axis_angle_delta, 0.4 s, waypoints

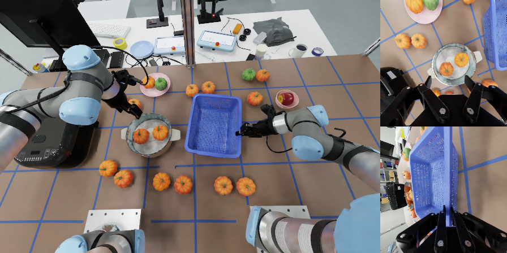R 441 -229 104, 11 66 -74, -13 -73 -67, 14. L 498 264 236, 4 -1 -100, -42 -91 -1, 88. Camera 158 -17 806, 43 3 -90, -2 -100 -5

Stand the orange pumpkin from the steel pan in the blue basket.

right position: 0.0 0.0 0.0; rotation: -0.72 -0.52 0.46 0.1; gripper: 0.0
left position: -3.7 1.9 -8.4; rotation: 0.04 0.13 -0.99 15.5
